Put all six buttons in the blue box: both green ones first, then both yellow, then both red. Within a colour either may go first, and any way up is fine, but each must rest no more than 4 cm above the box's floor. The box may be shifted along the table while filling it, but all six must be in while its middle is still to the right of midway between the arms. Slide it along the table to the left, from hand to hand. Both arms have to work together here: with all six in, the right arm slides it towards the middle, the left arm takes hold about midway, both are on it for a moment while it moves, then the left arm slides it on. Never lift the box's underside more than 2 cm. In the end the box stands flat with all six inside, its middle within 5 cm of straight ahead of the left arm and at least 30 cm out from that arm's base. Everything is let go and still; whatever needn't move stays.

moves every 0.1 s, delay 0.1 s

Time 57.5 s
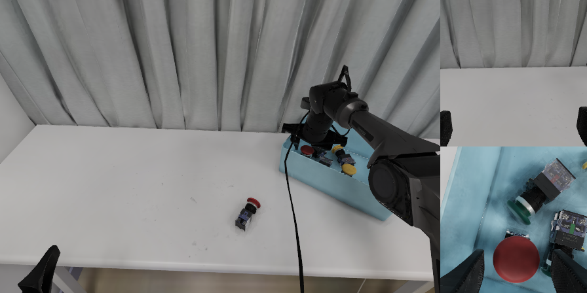C542 R566620387512594532593500464053 L428592299506513599600499494101

R460458450500507507500
R447473443497507508500
R439500439491507507508
R436518438488507507508
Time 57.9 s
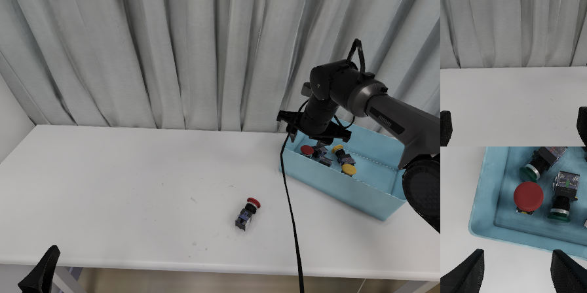C542 R554604373509594533590507458055 L428592299506513599600499494101

R437532440486507505509
R438539440485507504506
R443540444486506502500
R447539446486506500500
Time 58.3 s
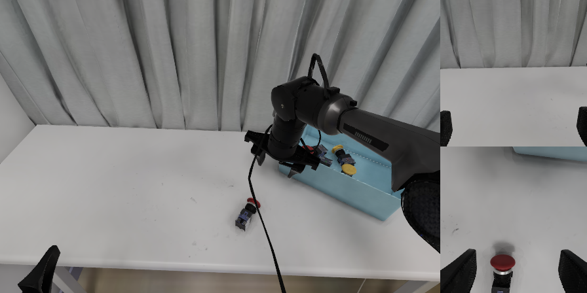C542 R533611355505598521587507451065 L428592299506513599600499494101

R457533454488505499500
R466531459489504498500
R481526471491502498500
R494520481493502497500
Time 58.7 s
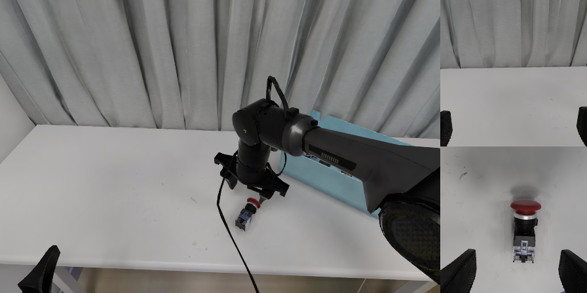C542 R518617343503599514585505448066 L428592299506513599600499494101

R501516488495501497500
R503514490495501497500
R503514490495501497500
R503513491495501497500
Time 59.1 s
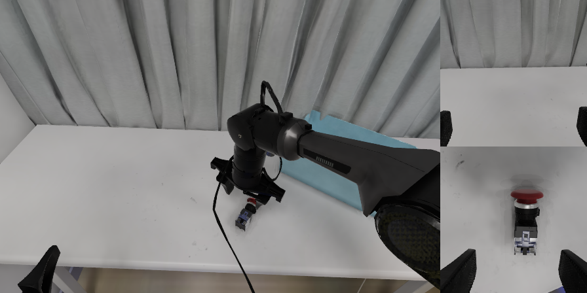C542 R517619342503599512585504447066 L428592299506513599600499494101

R502511491496501497500
R502508494497500498500
R501504496
R501501498
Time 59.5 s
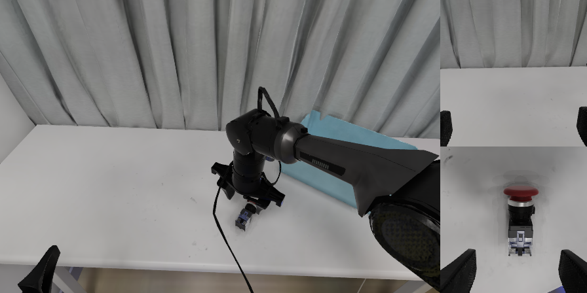C542 R517621340505599510584501446066 L428592299506513599600499494101

hold
hold
hold
hold
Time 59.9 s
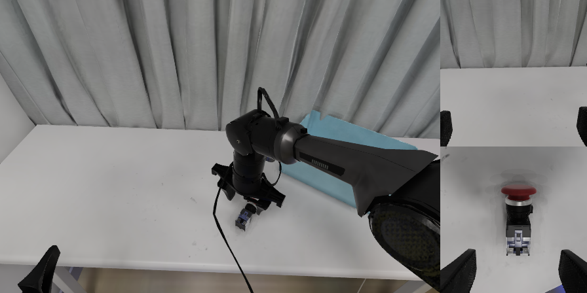C542 R517621340505599509584500446066 L428592299506513599600499494101

hold
R500513499499500501500
R501527498498500503500
R501539499497500502500
R500545503497499502500
R501538506
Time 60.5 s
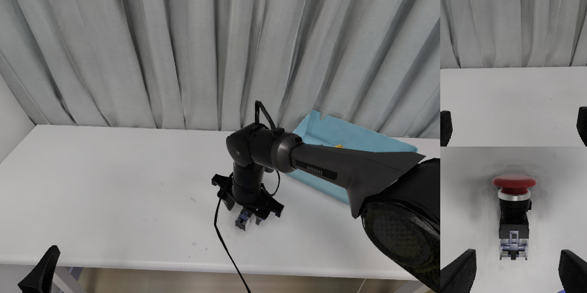C542 R517632337505600504585498447066 L428592299506513599600499494101

R502530506
R501516505
R501506505
R501501505
